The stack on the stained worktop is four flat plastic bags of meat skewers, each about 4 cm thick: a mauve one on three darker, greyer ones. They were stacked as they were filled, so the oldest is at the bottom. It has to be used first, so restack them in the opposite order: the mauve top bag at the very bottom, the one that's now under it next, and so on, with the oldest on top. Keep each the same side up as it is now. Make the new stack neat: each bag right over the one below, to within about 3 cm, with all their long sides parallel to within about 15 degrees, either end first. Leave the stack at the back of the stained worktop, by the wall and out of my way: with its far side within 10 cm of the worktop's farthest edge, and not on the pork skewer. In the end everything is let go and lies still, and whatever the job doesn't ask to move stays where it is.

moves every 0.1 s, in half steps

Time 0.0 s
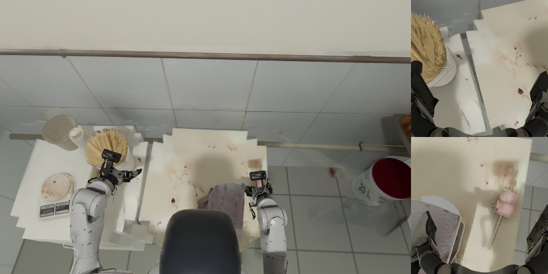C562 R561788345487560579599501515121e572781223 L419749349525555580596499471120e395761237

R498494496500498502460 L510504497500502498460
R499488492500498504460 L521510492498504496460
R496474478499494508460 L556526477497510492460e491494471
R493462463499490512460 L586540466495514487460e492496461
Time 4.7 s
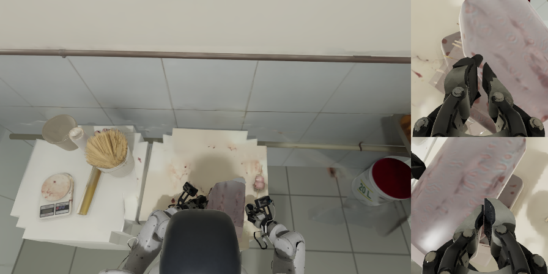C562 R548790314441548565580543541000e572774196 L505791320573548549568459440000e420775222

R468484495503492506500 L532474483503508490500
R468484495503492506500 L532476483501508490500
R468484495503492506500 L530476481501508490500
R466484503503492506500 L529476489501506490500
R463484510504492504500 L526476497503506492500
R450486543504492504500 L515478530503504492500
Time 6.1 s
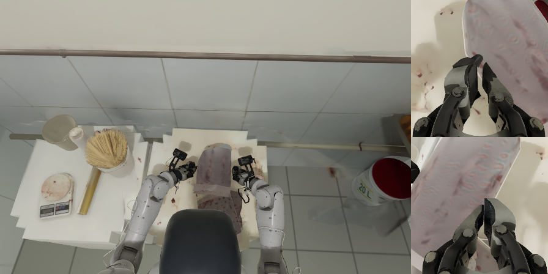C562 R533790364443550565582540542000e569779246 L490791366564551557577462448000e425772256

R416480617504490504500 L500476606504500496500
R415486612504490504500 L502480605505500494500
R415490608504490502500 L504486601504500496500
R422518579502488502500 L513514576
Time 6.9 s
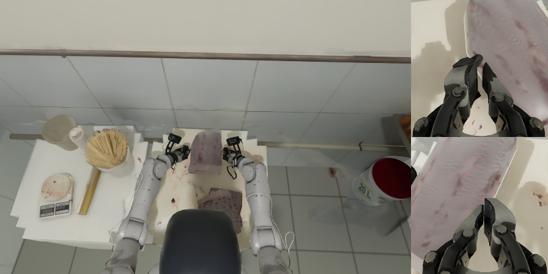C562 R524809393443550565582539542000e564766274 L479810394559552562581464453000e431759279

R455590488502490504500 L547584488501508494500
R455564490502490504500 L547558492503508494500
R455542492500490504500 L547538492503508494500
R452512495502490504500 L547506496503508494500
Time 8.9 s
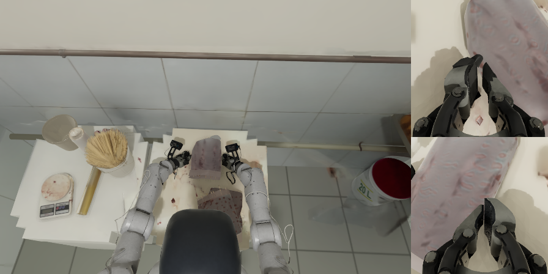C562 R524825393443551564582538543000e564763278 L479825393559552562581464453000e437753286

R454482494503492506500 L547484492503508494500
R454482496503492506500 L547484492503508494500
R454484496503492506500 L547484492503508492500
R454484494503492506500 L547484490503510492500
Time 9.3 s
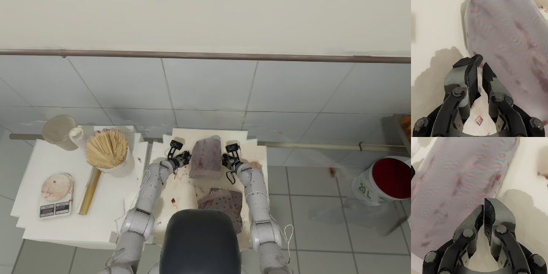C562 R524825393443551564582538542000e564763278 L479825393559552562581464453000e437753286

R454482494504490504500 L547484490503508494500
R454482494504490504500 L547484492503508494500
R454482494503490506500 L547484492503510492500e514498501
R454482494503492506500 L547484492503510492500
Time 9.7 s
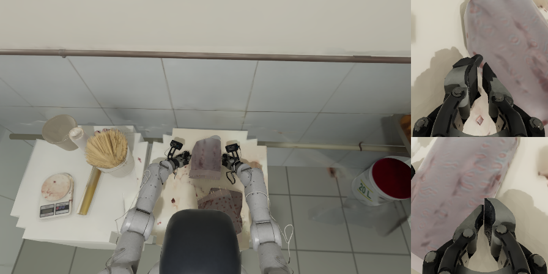C562 R524825393443551564582538543000e564763278 L479825393559552562581464453000e437753286

R454482496503492506500 L547484492501508494500
R454482496501492506500 L547484492501508494500
R454482494502492504500 L547484492503508492500
R454482494503492506500 L547484492503506492500
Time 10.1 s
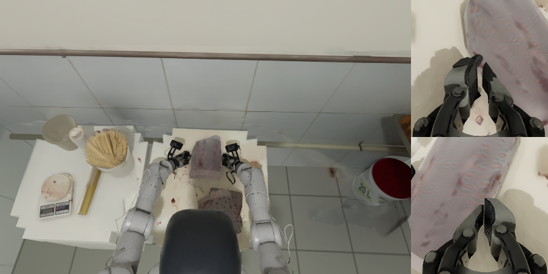C562 R524825393443551564582538543000e564763278 L479825393559552561581464453000e437752286

R454482496503492506500 L547484492503508492500
R454484494503492506500 L547484490503508492500
R452482493503490506500 L547484492503508494500
R452482493503490506500 L547484492503508494500
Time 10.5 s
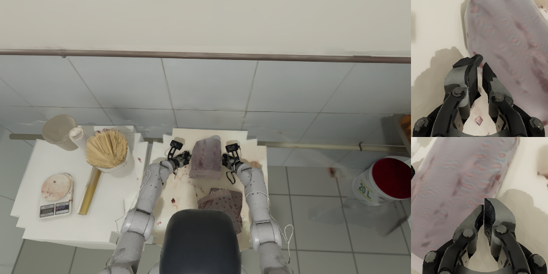C562 R524825393443551564582538542000e564763278 L480825393559552562581464454000e437753286

R452482493503492506500 L547484492503508494500
R452482493503492506500 L547484492503508494500
R452482493503490506500 L547484492503510492500
R452482493503490506500 L545484490503510492500
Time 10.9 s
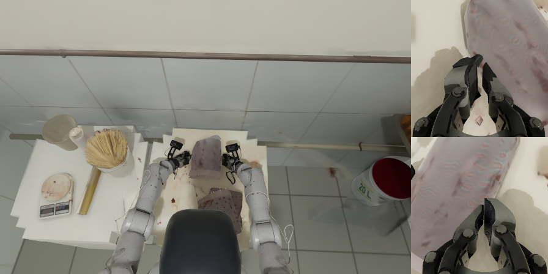C562 R524825393443551564582538542000e564763278 L480825393559552562581464453000e437753286

R454482496503492506500 L547484492503508494500
R454482496504492504500 L547484492503508494500
R454482494504492504500 L547484492503508494500
R454482494503492506500 L547484490503508494500
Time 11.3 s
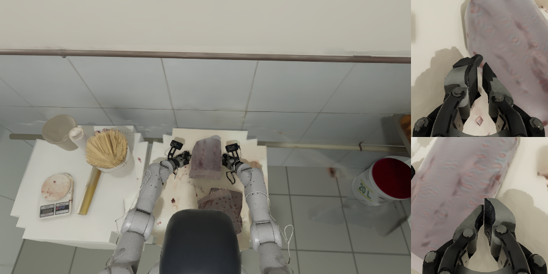C562 R524825393443551564582538542000e564763278 L480825393558552562581465453000e437753286

R452482493503490506500 L547484490503508492500
R452482493503490506500 L547484490501510492500e512496503
R452482493503490506500 L545484492501510492500
R452482493503492506500 L547484492503510494500
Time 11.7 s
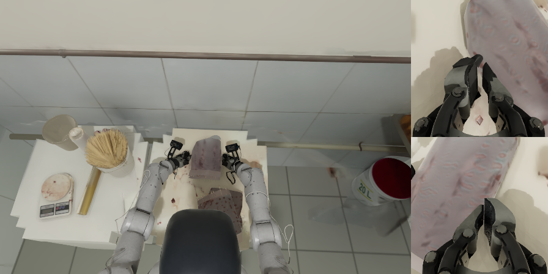C562 R524825393443551564582538543000e564763278 L479825393559552562581464453000e437753286

R454482496503492506500 L547484492503508494500
R454482496503492506500 L547484492503508494500
R454482494503492506500 L547484492503508492500
R452482493503490506500 L545484492503508492500
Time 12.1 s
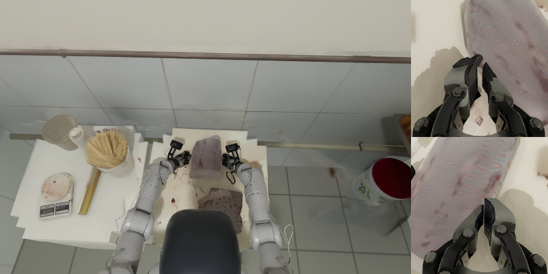C562 R524825393443551564582538543000e564763278 L480825393559552562581464453000e437753286

R454482494503490506500 L547484492503508494500
R454482494504492504500 L547484492503508494500
R454482494504492504500 L547484490503508492500
R454482494503492506500 L547484490503508492500
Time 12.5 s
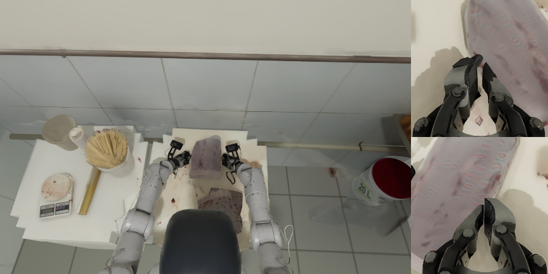C562 R524825393443551564582538542000e564763278 L480825393559552562581464454000e437753286

R452484493503490506500 L547484492503510492500
R452484495503490506500 L547484492503510494500
R454482496503492506500 L547484492501508494500e510502497
R466486495504492504500 L535488493503508494500
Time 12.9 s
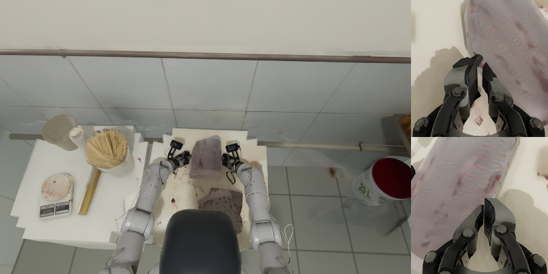C562 R524825393443551564582538543000e564762279 L480825393559552562581464453000e437752287

R478492496504492504500 L520494496503508494500
R517490494502492504500 L484492496503508494500
R555488493502494504500 L448490499500506496500
R562466500 L439466504
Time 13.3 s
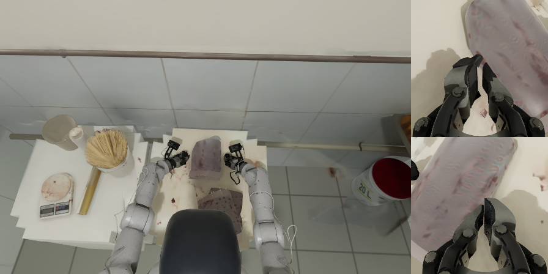C562 R529822392438548562579541547000e567763278 L475823393563550559577462449000e436749288

R552452499 L447448505
R520416476502496500500 L480424480e438582410
R508444477 L491440469
R503438466502496500500 L495432447502498496500
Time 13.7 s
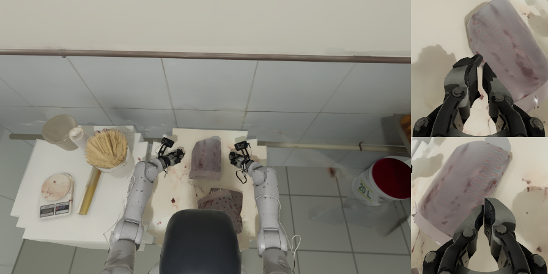C562 R533810388437548561577541548000e570768270 L471810389563550560578461450000e425761274

R501420428498492500500 L495414409500494496500
R503436448504494500500 L497438429
R504446434502492500500 L499442409502498496500
R511454405500488502500 L507446380500496496500
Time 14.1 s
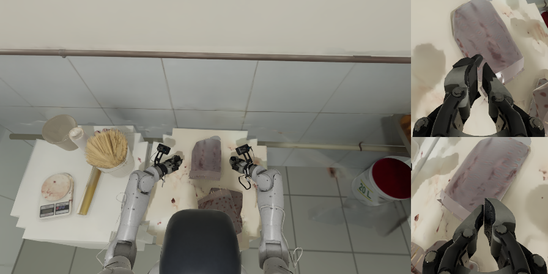C562 R532796374432547556573542553000e573774259 L471796371562548562578459453000e420770255

R524456394504486500500 L520458359503496494500
R535490387500486500500 L528488354501496494500
R539500389500486500500 L532500356500496496500
R541510387498486500500 L534506355498496496500
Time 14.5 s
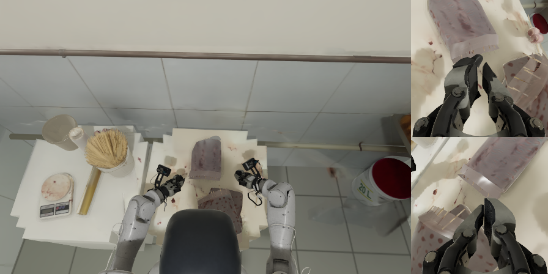C562 R538791351425545549566543562000e580778243 L476792343562545565578457455000e417773227

R539508387498486500500 L538504355499496494500
R537510387498486498500e571484406 L542504355501496494500
R535512387498486498500e578472403 L544506354499496494500
R527522384498484498500 L552514358499496492500
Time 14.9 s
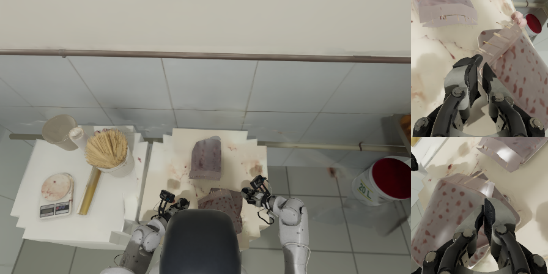C562 R544792329420544540559543569000e591776226 L485793315561541568578455457000e419766199

R519528385498486500500 L557520365499496492500
R510524415496490500500e535470429 L546520398496498496500
R506518442496494498500e535470453 L533514433496498496500
R503512470 L515504471
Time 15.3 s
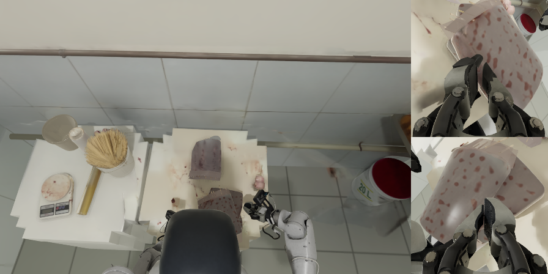C562 R546796314418545535554544572000e597771213 L492796298561539569578452459000e421757184

R499506488 L505504488
L500500498
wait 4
R500510500 L500510500
R500520500 L500520500
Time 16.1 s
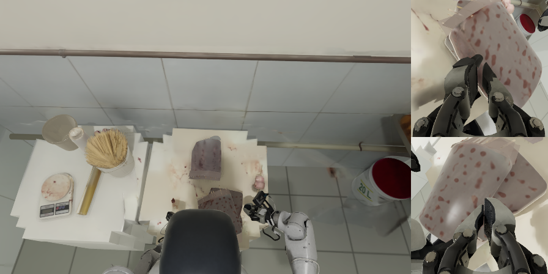C562 R546796313418545535554543572000e597771212 L493797297560539569578452460000e421756183

R496542498 L502542500
R494556497 L506556503
R476542494e488506495 L522544506
R461520490e491502491 L537520510
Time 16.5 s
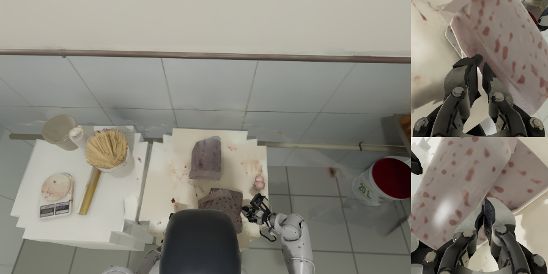C562 R544805313418545535555543572000e594772212 L496806298560540569578452460000e423759186

R455506484 L543500512
R455496484 L543496510
R469492489 L528496505
R471492487 L526492497
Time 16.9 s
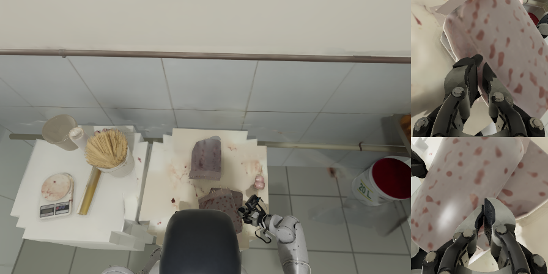C562 R540806312420547537557542570000e593772210 L499807300558541571580453462000e427761187

R471476485501494506500e516490496 L525474492500506496500
R473462485501494506500e526486497 L525460492500506496500
R473452485501494506500 L525444494503506494500
R473450485501494506500 L524438496503506494500
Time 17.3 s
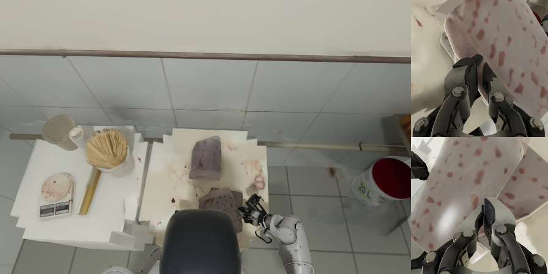C562 R540802312420547537558543570000e596770209 L499804300557543570580454462000e427761187

R473464487501492506500 L525452494503506492500
R473480487501492506500 L525468494505506492500
R473488487501494506500 L525478492503506492500
R473490487501494506500 L525478494503506492500
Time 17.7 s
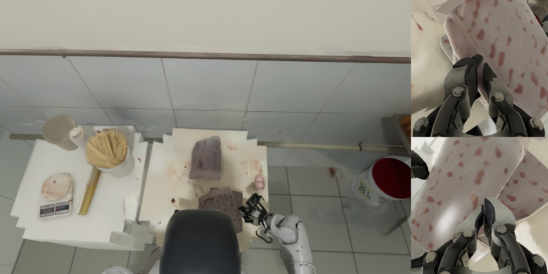C562 R540798312420547537558542570000e597770209 L499800300557543570580454462000e427761186

R473490487501494506500 L525478494503506492500
R473490487499494506500 L525478494503506492500
R473490487499494506500 L525478494503506494500
R473488487501494506500 L525478494505506494500
R473488487501492508500 L525478494505506492500
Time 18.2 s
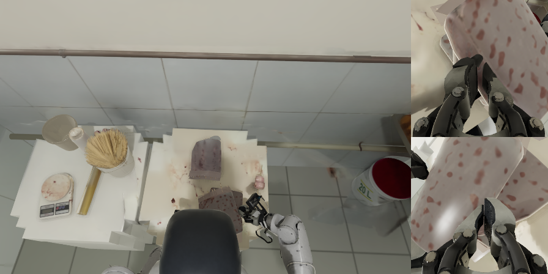C562 R540799312420548537558543570000e597770209 L499800300557543570581454462000e427761186

R473488487501492506500 L525478494503506492500
R473490487501494506500 L525480492503506492500
R473490487501494506500 L525480494503506494500
R473490487501494506500 L525480494503506494500
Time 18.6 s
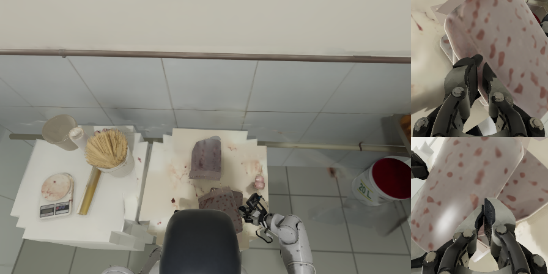C562 R540798312420548537558543570000e597770209 L499800300557543570580454462000e427761186

R473490487501494506500 L525480494503506492500
R473490487501494506500 L524478496503506492500
R473490487501494506500 L524478496503506492500
R470490495501494506500 L522478504503506492500
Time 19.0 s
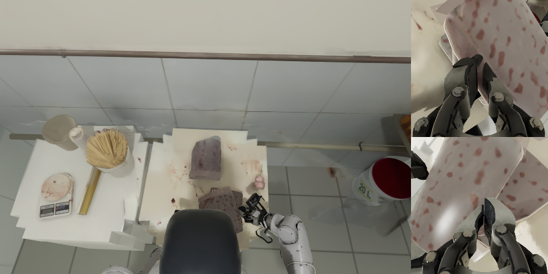C562 R540799312420548537558542570000e597770209 L499800300557543570580454462000e427761186

R470488501501494508500 L521478512505506494500
R461490532499498508500 L513480549505510494500
R454490560499502506500 L506480581503512494500
R446486585503502506500 L497474616506512497500
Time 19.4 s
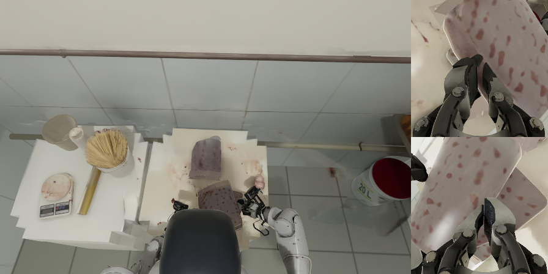C562 R539799323422548541561542567000e595773219 L497801312560544567579453460000e428768198

R442486599503504508500 L496474628506512497500
R440486605501504508500 L495472636506512497500
R438484607503504508500 L497470634506512497500
R436484606503504508500 L499472635506514497500
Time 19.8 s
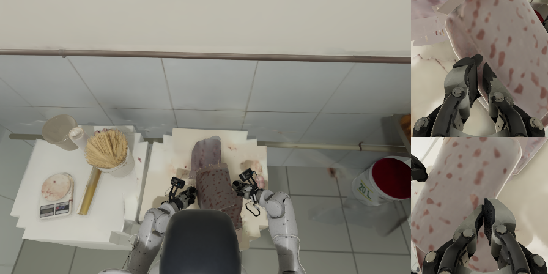C562 R534799346426548547567542561000e588777237 L492801338562545564578455456000e428776223

R436484606501504506500 L499472633504514496500
R434482606501502506500 L502472631504514496500
R430482606503502506500 L502472631504514496500
R428484606503504506500 L502474631504514498500
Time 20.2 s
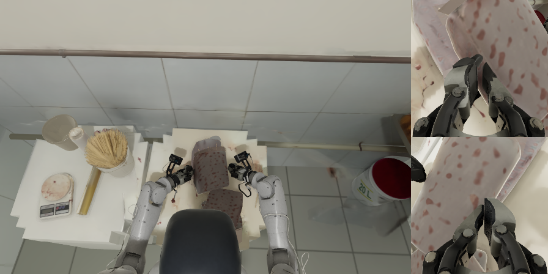C562 R529800369431548554572542555000e579774256 L486801365566546560575456451000e429774251

R426484605503504508500 L502476629504514498500
R429498594503500508500 L507492613504514496500
R432512580503498506500 L513508598504512496500
R441538547 L523534558502510498500
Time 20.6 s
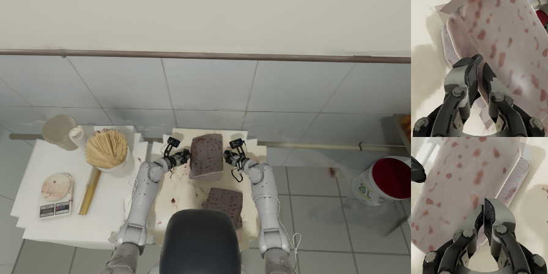C562 R524804389434546559575543551000e572767272 L481805388568546557574457448000e430763274

R448550519502494504500 L530546527502508496500
R454546500500492504500 L536544503502508496500
R456530494502492504500 L536528497502508496500
R458504496504492504500 L538502498503508494500
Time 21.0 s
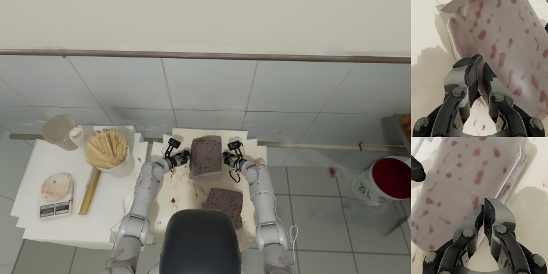C562 R524815391434547559576543550000e569764277 L480815390568547557574458447000e433758281

R456490494503492506500 L539488496503508494500
R457486492502492504500 L539486494502508496500
R457486492502492504500 L539486492502508496500
R457486492504492504500 L539486492503508494500
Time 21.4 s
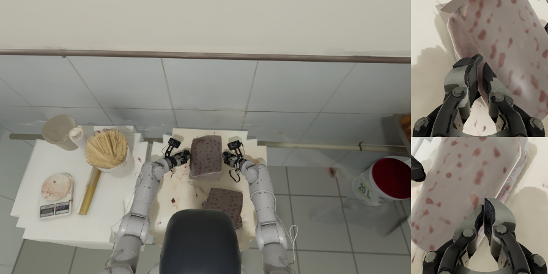C562 R524815391435547559576543550000e569763277 L480815391568547557573457447000e433757282

R457486492503492506500 L539486492503508494500
R457486492501490506500 L539486492502508496500
R457486492502490504500 L539486492502508496500
R457486492502492504500 L539486492502508496500
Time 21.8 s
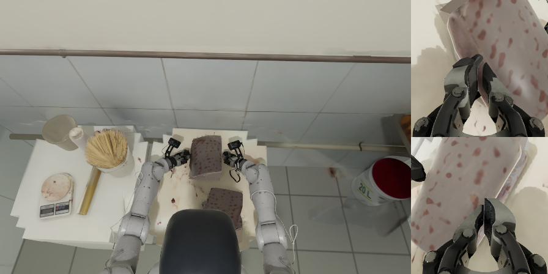C562 R524815391434547559575543550000e569763278 L480815391568547557573457447000e433757282

R457486492504492504500 L539486492503506494500
R457486492504492504500 L539486494503506494500
R457486492504492504500 L539486492503508494500
R457486492501492506500 L539486492502508496500
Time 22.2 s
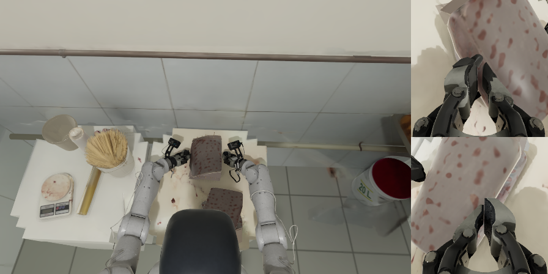C562 R524815391435547559576543550000e569763277 L480815391568547557574457447000e433757282

R457486492501492506500 L539486492502508496500
R457486492502492504500 L539486492503508494500
R457486492502492504500 L539486492503508494500
R457486492504492504500 L539486492502508496500
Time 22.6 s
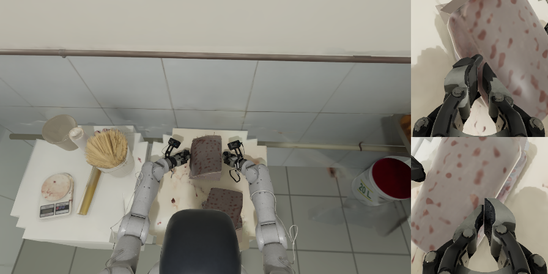C562 R524815391435547559576543550000e569763278 L480815391568547557574457447000e433757282

R457486492503492506500 L539486492502508496500
R469492493501492506500 L527490495502508496500
R480496494502490504500 L515496495503508494500
R517494490502492504500 L478494494500508496500
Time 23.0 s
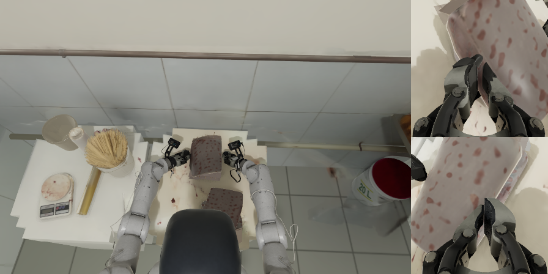C562 R524815390432546558573544552000e570763277 L480815390570545555571456445000e432756282

R553492489502494502500 L442492494
R560470462502504500500 L434468476500502500500
R547450432500510500500 L446448451500504500500
R517442385502510500500 L480440418504510498500
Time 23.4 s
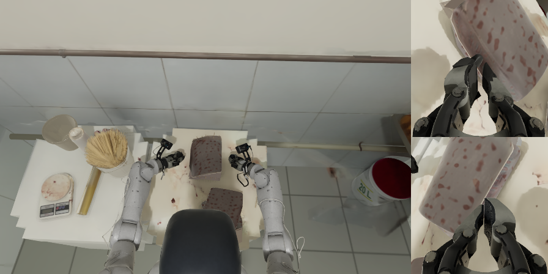C562 R533807381434545560575544550000e577770264 L471807382573545552568456442000e424762274

R507448362502512500500 L491446403502512500500
R514474353500510500500 L514470391502514500500
R528496354500510500500 L528490392502514500500
R542508353498512500500 L543504390500514502500
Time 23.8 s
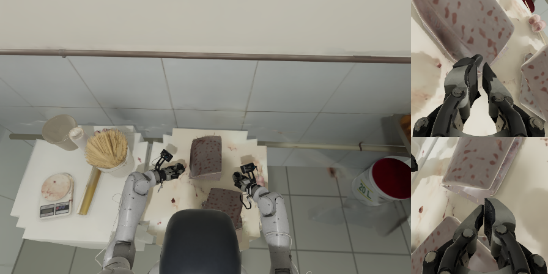C562 R537801353439544566579544543000e582778233 L476802361578544545562456435000e419770255

R546506354498514500500 L547502392500512502500
R546508354498514500500 L555504389500514500500e483514422
R542514353498512500500 L557508387500516500500e487510424
R533522361496512500500e477444347 L561516387500514500500
